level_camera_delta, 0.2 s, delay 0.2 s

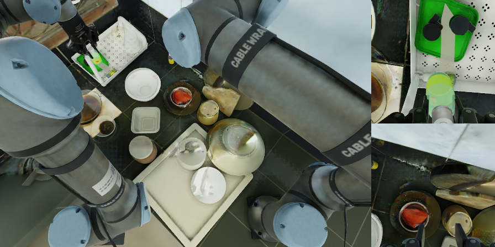R 66 471 430, 6 99 11, 90 -1 -44, 42. L -387 602 558, 9 99 -6, 56 0 83, 32. Camera 761, 0 93 37, 100 0 0

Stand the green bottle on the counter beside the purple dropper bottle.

R500500500500500500501 L636548538499489494468
